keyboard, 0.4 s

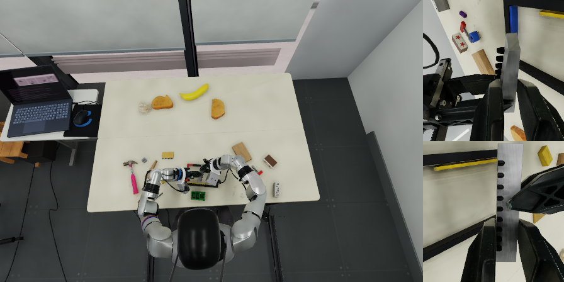R -43 1011 222, -65 76 -8, -76 -62 21, 18. L -60 1009 202, 81 58 12, -59 79 17, 13. Camera 1104, 0 94 35, 100 0 0

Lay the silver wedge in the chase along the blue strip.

R> d10 r11 w1 z11 L> a1 f1 w1 x12
